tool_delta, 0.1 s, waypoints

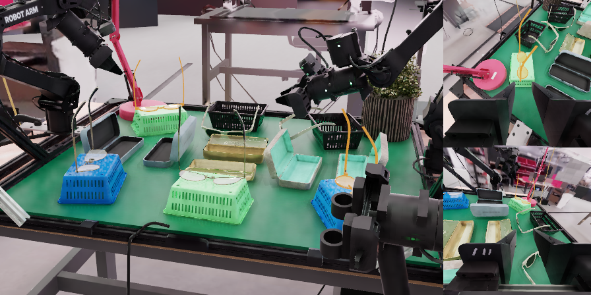R 146 342 1246, -80 34 49, 45 -19 87, 30. L -274 313 1408, 64 73 23, 32 1 -95, 28. Camera 485, 0 35 94, 100 0 0

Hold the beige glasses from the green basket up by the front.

R499500508495504503501 L499500511500499498501
